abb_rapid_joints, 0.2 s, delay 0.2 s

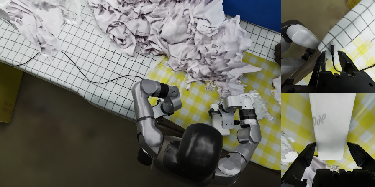R joints -68 -33 49 40 -39 -91 77, 259 -122 27, -11 -5 -99, -44 90 0, 82. L joints -88 49 -107 -8 21 -63 -69, 137 168 24, -26 36 -89, 67 73 10, 29. Camera -27 161 1154, 20 8 -98, 39 -92 0
T_ROB_R: MoveAbsJ [-68.5,-32.9,49.3,40.0,-39.0,-91.4,77.1], vmax, fine, tool0;
T_ROB_R: g_MoveTo 81.7;
T_ROB_L: MoveAbsJ [-87.7,49.1,-107.0,-8.0,21.5,-62.9,-69.4], vmax, fine, tool0;
T_ROB_L: g_MoveTo 28.7;

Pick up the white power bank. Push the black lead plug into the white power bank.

T_ROB_R: MoveAbsJ [-67.5,-31.6,47.2,40.3,-53.5,-91.8,65.1], vmax, fine, tool0;
T_ROB_R: g_MoveTo 82.2;
T_ROB_L: MoveAbsJ [-85.3,47.9,-106.7,-6.6,24.6,-61.9,-68.7], vmax, fine, tool0;
T_ROB_L: g_MoveTo 27.0;
